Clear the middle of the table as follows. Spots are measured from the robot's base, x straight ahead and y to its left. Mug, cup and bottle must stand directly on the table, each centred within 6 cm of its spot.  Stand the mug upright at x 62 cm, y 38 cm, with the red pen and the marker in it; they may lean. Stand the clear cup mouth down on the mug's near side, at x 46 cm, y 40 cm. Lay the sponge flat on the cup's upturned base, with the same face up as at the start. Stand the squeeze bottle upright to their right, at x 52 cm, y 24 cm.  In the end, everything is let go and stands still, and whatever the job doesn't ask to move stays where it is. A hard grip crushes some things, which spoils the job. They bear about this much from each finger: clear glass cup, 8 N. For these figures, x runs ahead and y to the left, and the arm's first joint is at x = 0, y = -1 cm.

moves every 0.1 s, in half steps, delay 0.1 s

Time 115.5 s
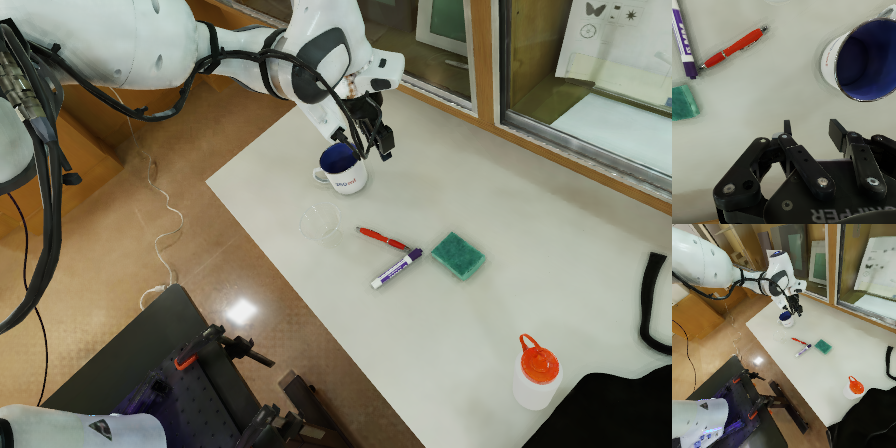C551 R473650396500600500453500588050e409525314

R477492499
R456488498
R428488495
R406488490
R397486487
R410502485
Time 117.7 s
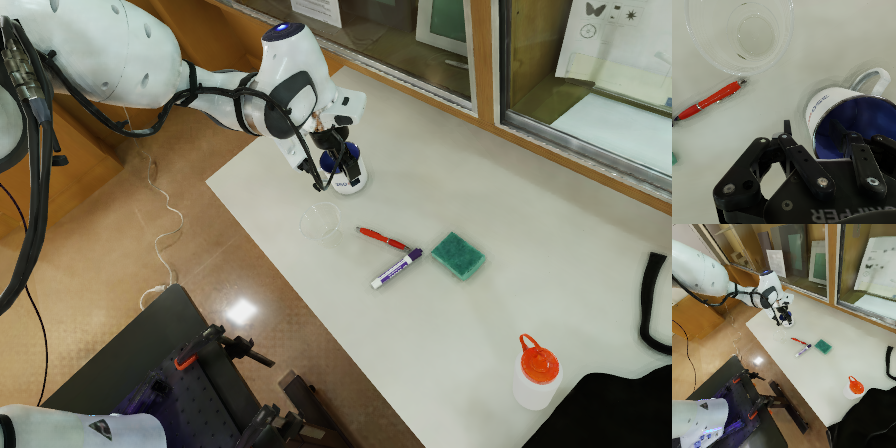C551 R453662394499600498453501588050e404524317

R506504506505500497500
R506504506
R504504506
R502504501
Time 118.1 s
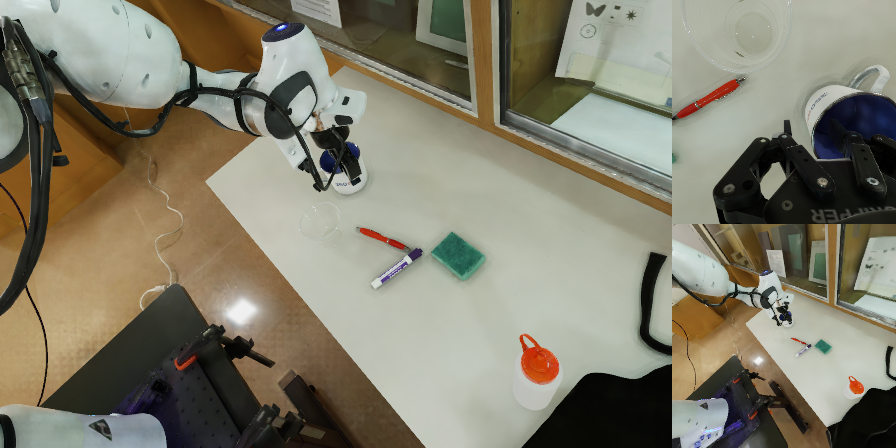C551 R453662395500600499453501588050e404524317

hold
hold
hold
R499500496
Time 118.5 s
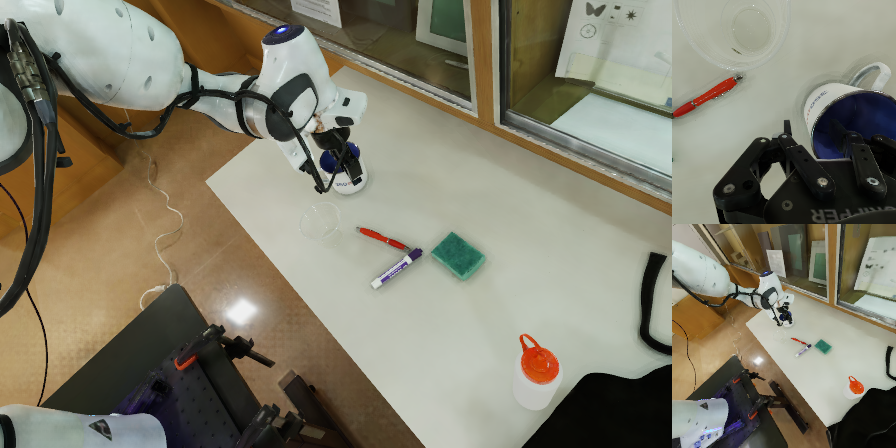C551 R454663395500600500453500588050e404525317

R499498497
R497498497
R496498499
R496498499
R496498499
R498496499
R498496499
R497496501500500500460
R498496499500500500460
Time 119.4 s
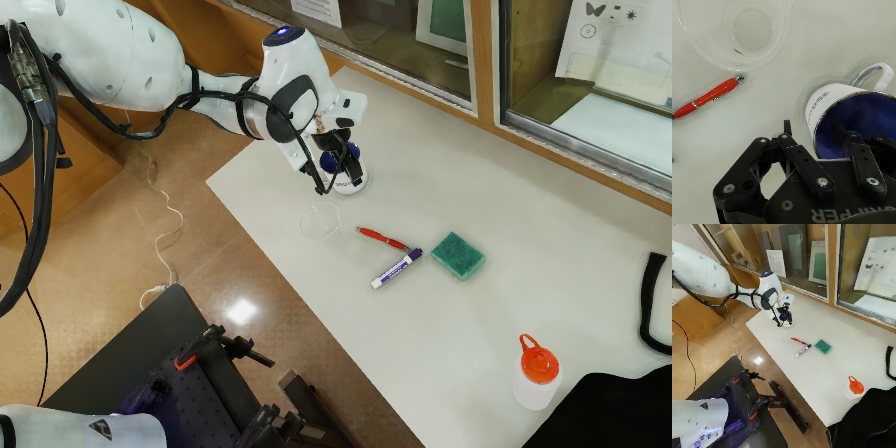C551 R454663395500600500453500588047e404525317

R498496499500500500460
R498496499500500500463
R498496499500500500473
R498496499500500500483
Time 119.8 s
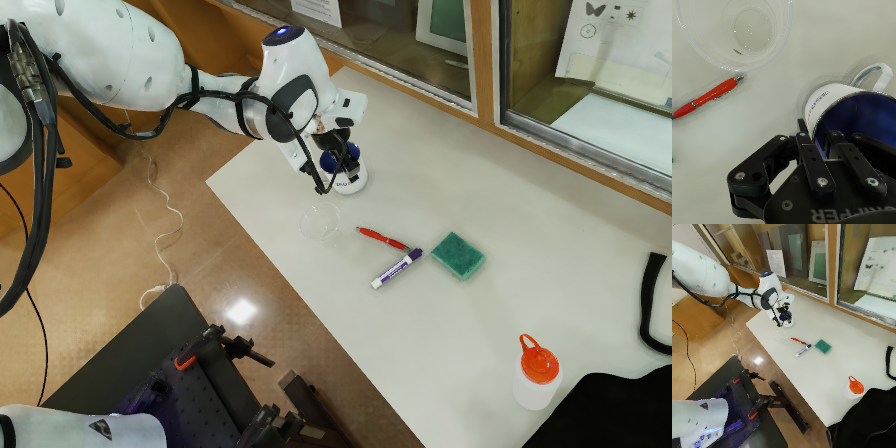C551 R454663395500600500453500588008e404524317

R499498497500500500492
R498504493497500501493
R500478494497500501493
R499450496
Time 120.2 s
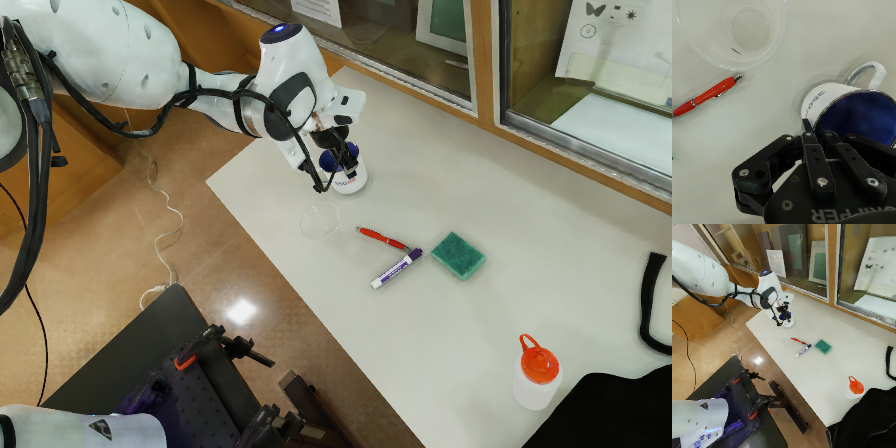C551 R453662396500600501453500588006e404523316

R489426507497494501493
R479406518497488501493
R462416532497480501494
R450436543497476501494
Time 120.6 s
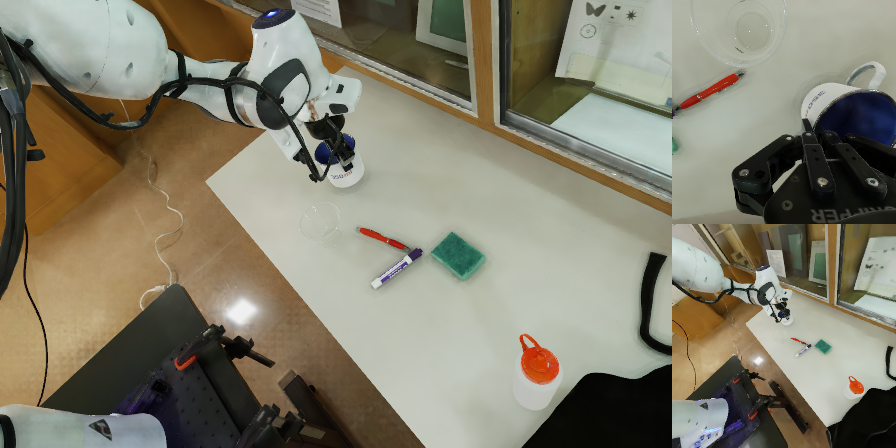C551 R452653398500600501449499586006e402520315

R444458549497472501494
R443474553497472501494
R446484556497470501494
R450484561496470499494
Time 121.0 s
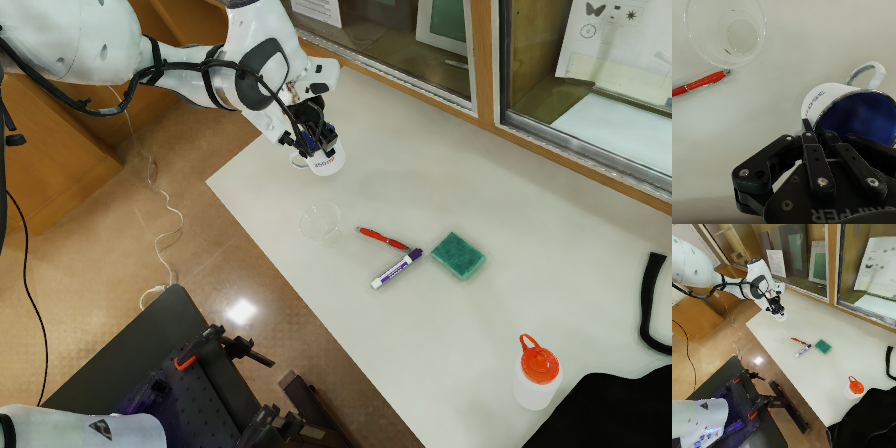C551 R443649404500600501438499578006e399517315

R453488565496470499494
R456492570498470499494
R455500573497470501494
R457506574497470501494
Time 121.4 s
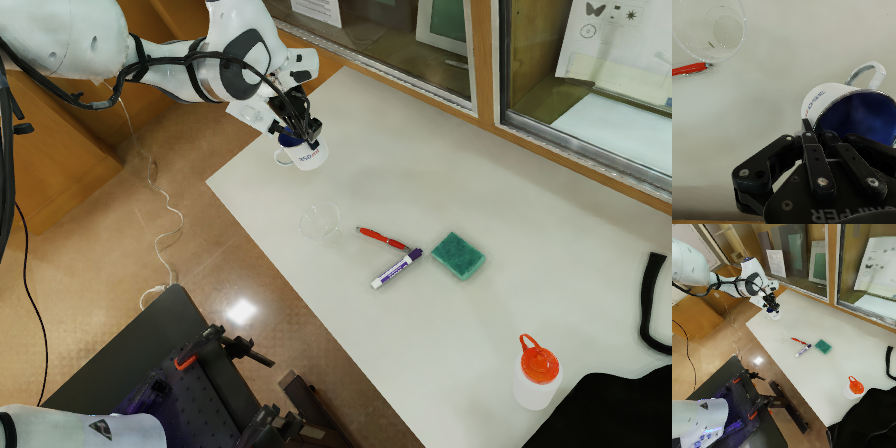C551 R434647411500600501426499567006e396518317

R458512577497470501494
R458516577498472499494
R458524577498472499494
R458530575498472499494
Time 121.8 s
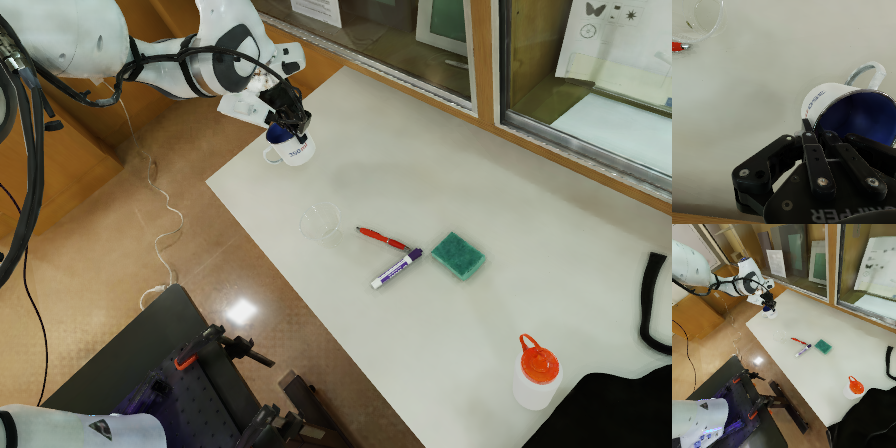C551 R427648419500600501417499556006e395522321

R474524559497480501494
R486532548497486501494
R493538540498490499494
R496540537498492499494
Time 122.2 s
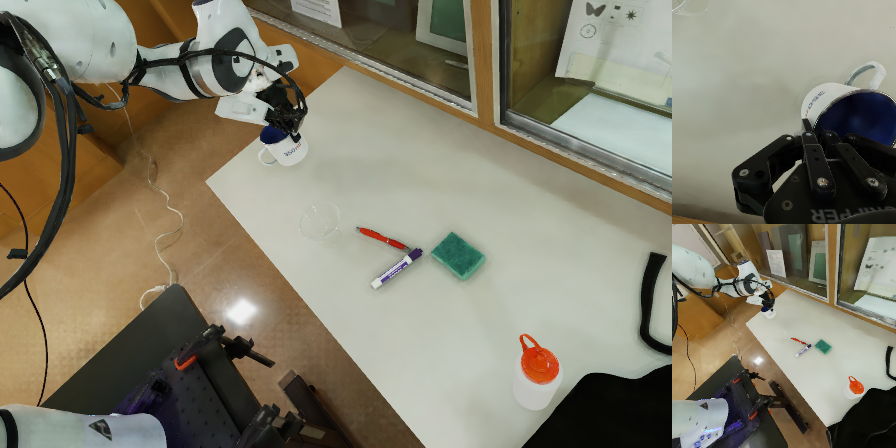C551 R423652424500600501412499548006e394527324

R496532532498494499494
R498528531
R499524529
R501524528
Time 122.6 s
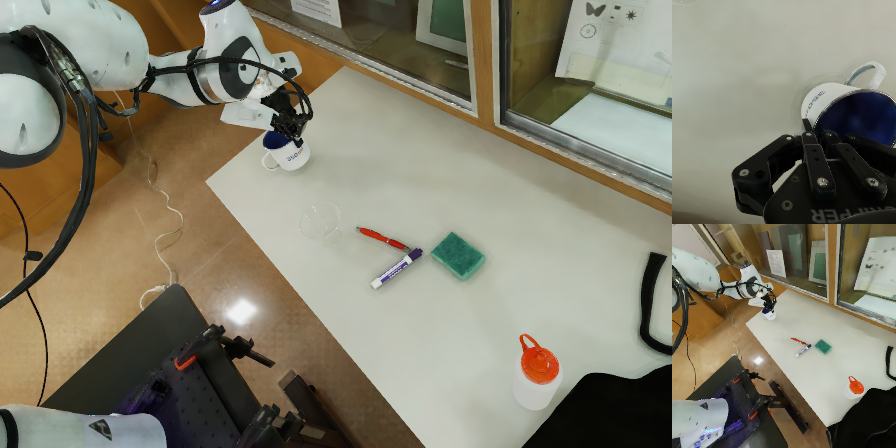C551 R422657425500600500412500547006e395531326

R502524526
R502524526
R501524528
R501522528
